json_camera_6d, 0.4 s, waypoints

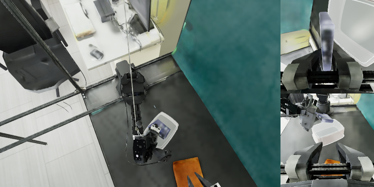R 231 367 730, -39 -71 58, 91 -37 16, 28. L 81 182 887, 40 -49 77, -27 74 61, 18. Camera 1042, 0 -39 -92
{"right": {"position": [0.231, 0.367, 0.730], "rotation": [-0.104, -0.596, -0.796, 0.914, -0.372, 0.160], "gripper": 0.028}, "left": {"position": [0.081, 0.182, 0.887], "rotation": [0.877, 0.452, -0.161, -0.271, 0.743, 0.612], "gripper": 0.018}}

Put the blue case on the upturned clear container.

{"right": {"position": [0.231, 0.367, 0.730], "rotation": [-0.104, -0.597, -0.795, 0.914, -0.372, 0.161], "gripper": 0.028}, "left": {"position": [0.068, 0.214, 0.910], "rotation": [0.864, 0.472, -0.176, -0.280, 0.740, 0.611], "gripper": 0.000}}
